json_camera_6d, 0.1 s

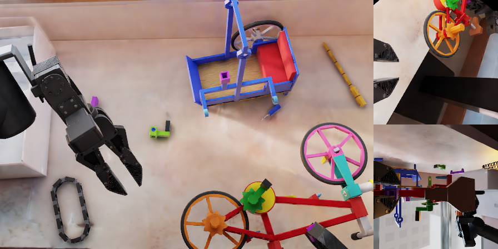R 236 197 742, -69 -67 26, -5 -32 -95, 18. L -109 111 763, 44 77 47, -83 54 -11, 28. Camera 909, -6 -33 -94
{"right": {"position": [0.236, 0.197, 0.742], "rotation": [-0.723, 0.664, -0.191, -0.046, -0.322, -0.945], "gripper": 0.018}, "left": {"position": [-0.109, 0.111, 0.763], "rotation": [0.339, 0.347, -0.874, -0.834, 0.541, -0.109], "gripper": 0.028}}

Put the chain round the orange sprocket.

{"right": {"position": [0.236, 0.197, 0.742], "rotation": [-0.722, 0.665, -0.192, -0.046, -0.323, -0.945], "gripper": 0.000}, "left": {"position": [-0.158, 0.127, 0.779], "rotation": [0.364, 0.598, -0.714, -0.890, 0.450, -0.076], "gripper": 0.028}}
